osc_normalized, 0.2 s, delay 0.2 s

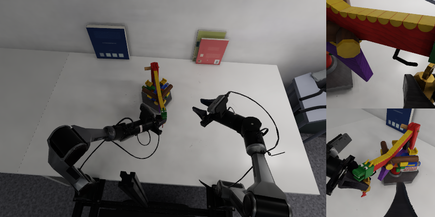R 296 -162 277, 60 71 -37, 77 -63 4, 46. L 304 -13 126, 55 -73 -42, -74 -65 16, 23. Camera -125 -22 948, 51 1 -86, 5 -100 2

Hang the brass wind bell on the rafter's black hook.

[0.000, 0.000, 0.000, 0.000, 0.000, 0.000, 0.07, 0.011, 0.000, 0.001, 0.000, 0.000, 0.000, 1.00]
